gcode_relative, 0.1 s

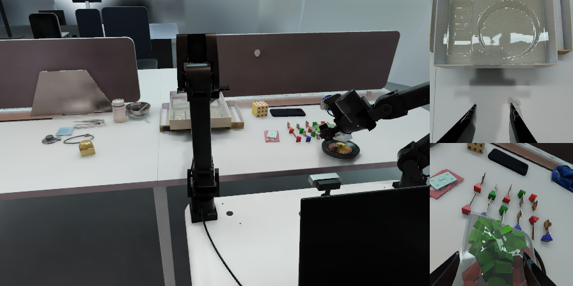R 243 -165 100, 83 3 -56, 21 -94 26, 67. L 380 256 165, 55 -4 -83, -6 -100 0, 35. Camera -619 366 559, 87 -13 -48, -15 -99 0

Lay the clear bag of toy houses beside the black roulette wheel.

T1 G91 G1 X1.1 Y-13.4 Z0.9 A0.0 B-0.1 C1.0 S26.6
T2 G91 G1 X0.0 Y0.0 Z0.0 A0.0 B0.0 C0.0 S34.6
